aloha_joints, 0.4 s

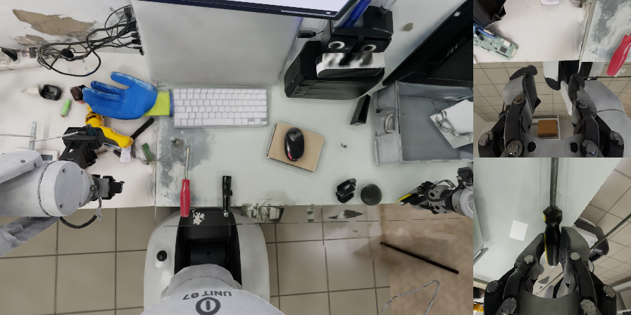R joints -102 27 54 -78 76 21 41, 252 -643 19, 5 3 -100, -92 -38 -6, 19. L joints -68 -55 72 -127 -71 29 -33, 299 228 128, 0 -4 -100, 0 -100 4, 40. Camera 303 1 757, 10 -12 -99, -2 -99 12
[-1.179, -0.965, 1.256, -2.215, -1.234, 0.503, -0.580, 0.34, -1.774, 0.474, 0.936, -1.368, 1.325, 0.361, 0.724, 0.16]

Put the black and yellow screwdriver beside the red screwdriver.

[-1.179, -0.965, 1.256, -2.215, -1.234, 0.503, -0.580, 0.34, -1.671, 0.589, 0.845, -1.413, 1.360, 0.351, 0.793, 0.00]
